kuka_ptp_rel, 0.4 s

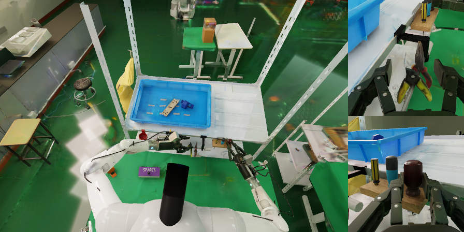R joints 41 -35 -53 37 37 -79 -57, 516 -365 289, 90 41 15, 41 -91 4, 28. L joints -100 52 81 -74 36 35 -7, 511 -108 276, 31 -90 -31, -95 -30 -5, 65. Camera -117 1 1281, 65 1 -76, 4 -100 3

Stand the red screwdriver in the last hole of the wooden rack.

R: PTP_REL {A1 -0.38, A2 0.59, A3 0.01, A4 1.51, A5 0.22, A6 0.97, A7 -0.38}
R: GRIP(43.7)
L: PTP_REL {A1 -6.98, A2 -5.25, A3 2.92, A4 0.12, A5 -1.02, A6 7.51, A7 -7.72}
L: GRIP(81.0)
